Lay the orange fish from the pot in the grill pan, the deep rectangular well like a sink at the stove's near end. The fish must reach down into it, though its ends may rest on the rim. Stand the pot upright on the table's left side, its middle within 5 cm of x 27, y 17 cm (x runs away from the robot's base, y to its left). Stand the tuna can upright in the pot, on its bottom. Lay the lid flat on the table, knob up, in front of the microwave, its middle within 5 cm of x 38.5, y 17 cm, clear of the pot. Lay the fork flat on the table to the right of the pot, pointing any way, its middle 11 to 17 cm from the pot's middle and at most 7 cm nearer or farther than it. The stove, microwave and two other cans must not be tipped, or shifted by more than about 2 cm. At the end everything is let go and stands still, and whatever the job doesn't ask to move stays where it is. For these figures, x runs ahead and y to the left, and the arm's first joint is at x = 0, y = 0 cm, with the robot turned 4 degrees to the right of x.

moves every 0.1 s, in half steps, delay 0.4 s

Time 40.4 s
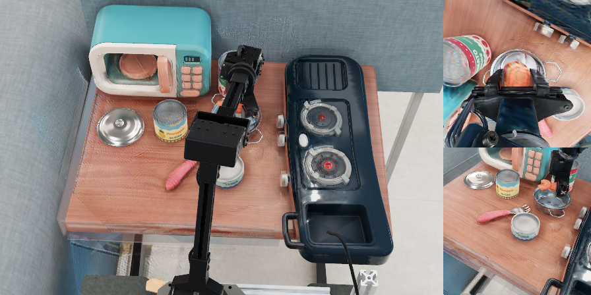C556 R518757449499599512538512408037

R545496440496514498490
R547500437496514498490
R548502435496514498490
R549500433496514498490
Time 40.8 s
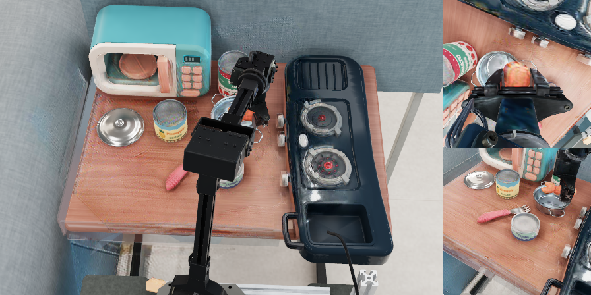C556 R524753439499599510531510405037

R551500434499514497490
R551500434499514497490
R549502433496514498490
R547502432496514498490
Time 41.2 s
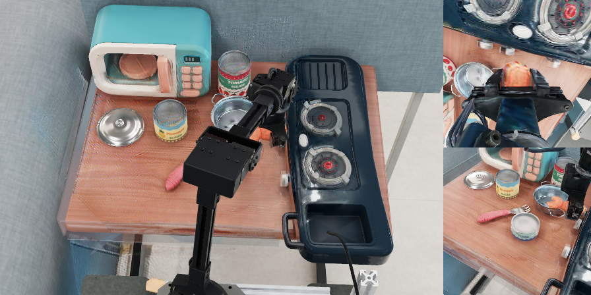C556 R532752427500600507523507403037

R547502432496514498490
R548502430496514498490
R547502432496516498490
R545504431496516498490
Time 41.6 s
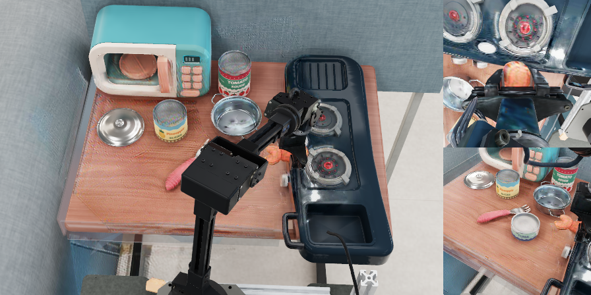C556 R541752415501600506516505401037

R545506431498514499490
R546508429496514498490
R545510431496516500490
R529508454497510501490
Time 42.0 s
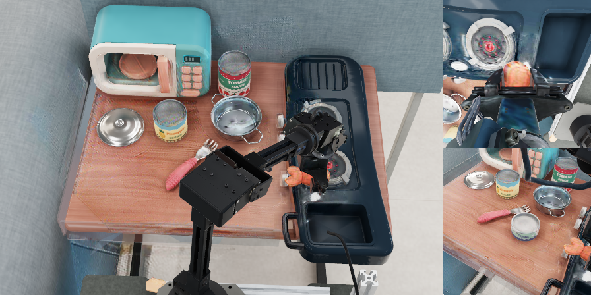C556 R549752402502600503508503400037

R516526470498508499490
R509544478497508501490
R504546480495506502490
R503544481494506503490
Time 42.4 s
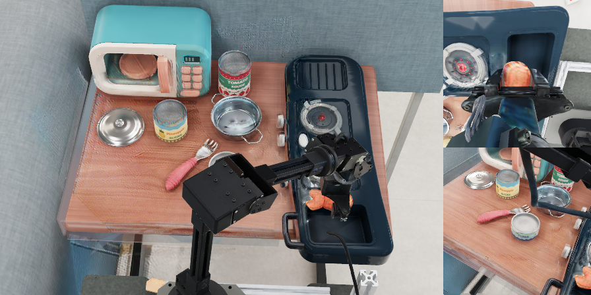C556 R557752390503600502500502400037

R499528488496504503490
R497526494
R496526495
R496528495
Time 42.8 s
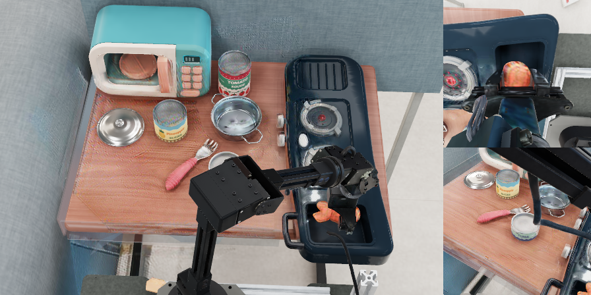C556 R560757387505600502497502400037

R493526496
R493526496
R494526499
R494524499
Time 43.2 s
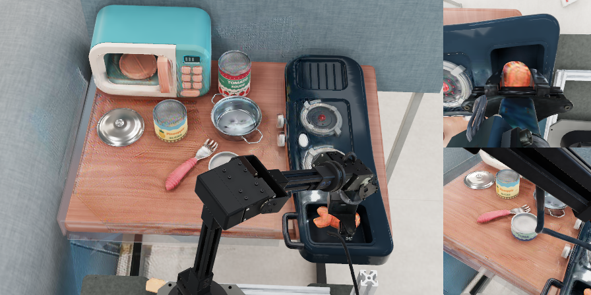C556 R560760386505600502496502400037

R493518496498502504514
R493514496498502504505
R495510497
R495510497
